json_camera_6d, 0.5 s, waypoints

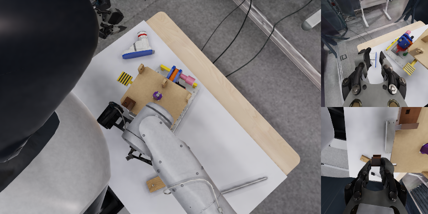R -54 85 912, -12 15 98, 58 -79 20, 25. L -121 -256 966, 85 -10 51, 26 93 -25, 22. Camera 1115, 0 -26 -96
{"right": {"position": [-0.054, 0.085, 0.912], "rotation": [-0.806, -0.591, -0.010, 0.578, -0.792, 0.197], "gripper": 0.025}, "left": {"position": [-0.121, -0.256, 0.966], "rotation": [0.450, -0.351, -0.822, 0.264, 0.931, -0.253], "gripper": 0.022}}

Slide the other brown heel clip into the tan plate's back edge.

{"right": {"position": [-0.031, 0.076, 0.910], "rotation": [-0.839, -0.522, 0.155, 0.543, -0.819, 0.183], "gripper": 0.000}, "left": {"position": [-0.121, -0.256, 0.966], "rotation": [0.450, -0.350, -0.822, 0.264, 0.931, -0.252], "gripper": 0.023}}
